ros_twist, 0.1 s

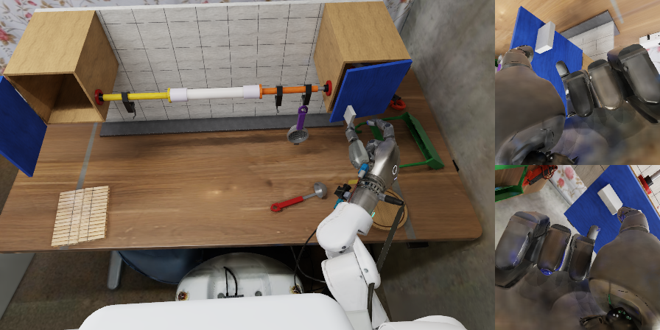R 468 -305 324, 95 18 -26, -18 98 0, 35, tips -47 -142 241, -43 -185 240, -19 -147 138, 2 -149 134, 22 -156 126. L 427 511 349, 5 -50 -87, 99 11 -1, 36, tips -74 145 226, -73 191 227, -35 155 128, -17 158 123, 1 165 116. Camera 19 -17 903, 52 -2 -85, -5 -100 0

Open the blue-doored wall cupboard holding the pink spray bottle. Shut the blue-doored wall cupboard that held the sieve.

right_twist: {linear: {x: 0.000, y: 0.000, z: 0.000}, angular: {x: 0.00, y: 0.00, z: 0.00}}
right_gripper: {position: 0.038}
right_thumb: {thumb_x: 0.000, thumb_y: 0.000, thumb_z: 0.000}
right_index: {index_x: 0.000, index_y: 0.000, index_z: 0.000}
right_middle: {middle_x: 0.000, middle_y: 0.000, middle_z: 0.000}
right_ring: {ring_x: 0.000, ring_y: 0.000, ring_z: 0.000}
right_little: {little_x: 0.000, little_y: 0.000, little_z: 0.000}
left_twist: {linear: {x: 0.000, y: 0.022, z: -0.048}, angular: {x: -0.62, y: -0.05, z: 0.01}}
left_gripper: {position: 0.038}
left_thumb: {thumb_x: 0.000, thumb_y: 0.000, thumb_z: 0.000}
left_index: {index_x: 0.000, index_y: 0.000, index_z: 0.000}
left_middle: {middle_x: 0.000, middle_y: 0.000, middle_z: 0.000}
left_ring: {ring_x: 0.000, ring_y: 0.000, ring_z: 0.000}
left_little: {little_x: 0.000, little_y: 0.000, little_z: 0.000}
